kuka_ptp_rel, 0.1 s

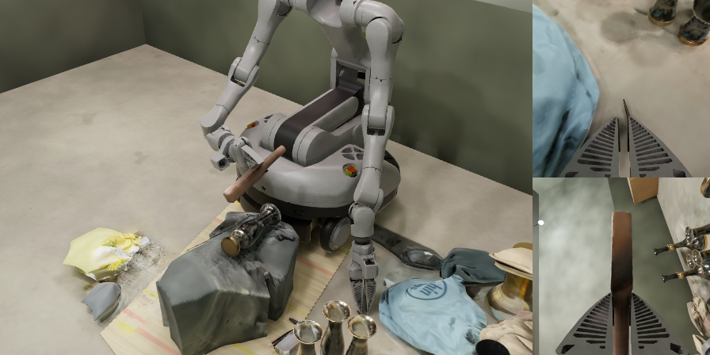R joints -31 -14 -28 -57 111 -59 24, 523 148 531, 34 92 21, -20 29 -94, 27. L joints 43 7 -27 -48 -27 33 21, 380 485 28, 22 28 -93, 76 -65 -1, 13. Camera 1588 1107 1470, -62 -55 -56, -66 75 0

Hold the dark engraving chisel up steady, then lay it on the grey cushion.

R: GRIP(0.0)
L: PTP_REL {A1 -0.75, A2 -0.50, A3 -0.66, A4 0.78, A5 -0.23, A6 -0.81, A7 1.19}
L: GRIP(13.9)
